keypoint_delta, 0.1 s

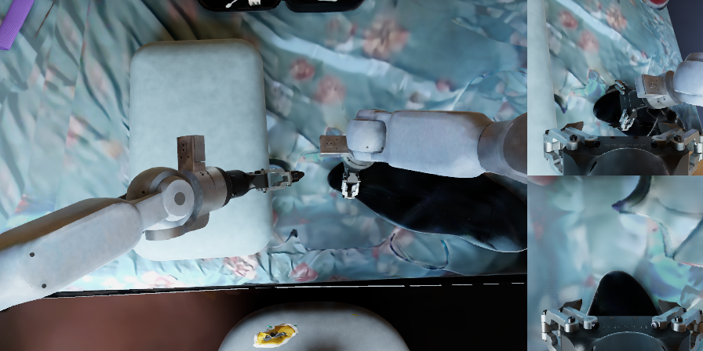R 204 1065 294, 1 100 0, 5 0 100, 103. L 38 829 233, 65 69 32, 75 -64 -15, 103. Camera 1092, 0 96 27, 100 0 0

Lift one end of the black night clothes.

R499506500498500501498500501 L500500500500500500500500500
